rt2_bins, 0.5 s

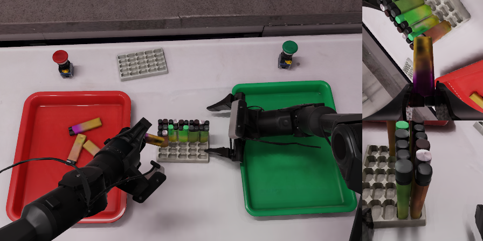R 374 -91 27, 19 83 -52, 98 -15 12, 100. L 310 71 150, 67 -29 -68, -40 63 -67, 22. Camera -2 0 871, 43 -2 -90, -6 -100 0

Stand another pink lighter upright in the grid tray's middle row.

0 128 128 128 128 128 128 0 128 95 131 187 119 86 227
